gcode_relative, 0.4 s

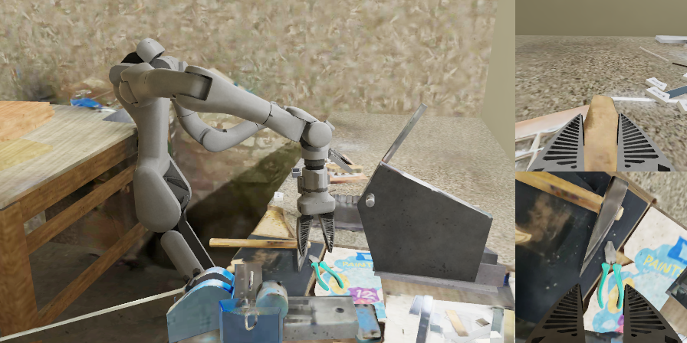R 555 -373 71, 5 -12 -99, 93 38 0, 73. L 688 393 54, 80 -3 -60, -4 -100 0, 59. Camera 533 -1766 812, -10 93 -34, 99 10 0

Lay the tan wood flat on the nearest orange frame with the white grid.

T1 G91 G1 X14.4 Y13.8 Z-11.6 A0.2 B-0.1 C-1.5 S75.0
T2 G91 G1 X0.2 Y0.1 Z-11.5 A0.3 B0.1 C0.3 S17.9
